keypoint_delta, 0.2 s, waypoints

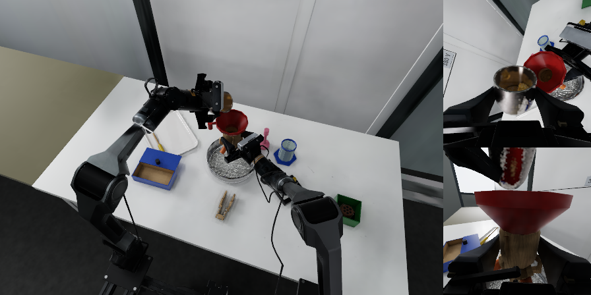R 34 745 581, -60 -1 80, 80 0 60, 64. L -22 607 608, 55 62 56, 0 67 -75, 73. Camera 928, 0 82 58, 100 1 0

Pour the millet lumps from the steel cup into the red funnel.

R500500500510500507490500493 L494502503510484514513491491
